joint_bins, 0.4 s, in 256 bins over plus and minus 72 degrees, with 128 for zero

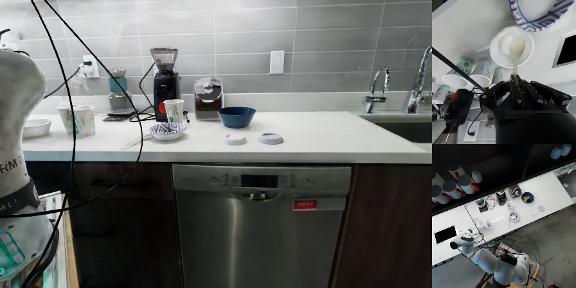R joints 108 19 -16 -107 -28 135 81, 37 684 156, 39 24 -89, -51 86 0, 10. Camera 141 -564 297, 51 79 -34, 84 -55 -3

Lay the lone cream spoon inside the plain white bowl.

129 129 127 127 125 130 130 0
